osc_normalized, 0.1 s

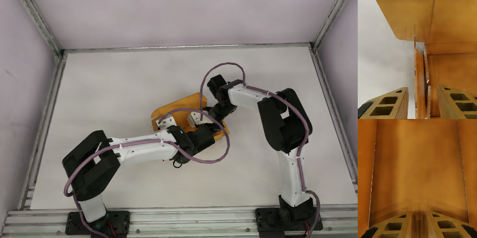R 316 -39 15, -24 56 -79, 92 40 0, 12. L 252 75 74, 56 27 -78, 41 -91 -2, 26. Camera -141 21 943, 49 2 -87, -1 -100 -3

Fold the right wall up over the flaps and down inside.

[0.000, 0.000, 0.000, 0.000, 0.000, 0.000, 0.75, -0.015, -0.014, 0.067, -0.007, 0.002, -0.002, 0.26]
